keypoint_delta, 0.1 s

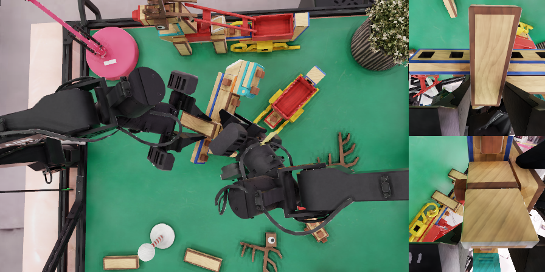R -32 608 70, -53 36 77, -50 -86 6, 31. L -81 598 46, 71 69 -12, 32 -16 94, 31. Camera 822, -13 99 5, 99 13 0

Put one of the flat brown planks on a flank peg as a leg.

R501503500493488501507513500 L501493503493504482501499510
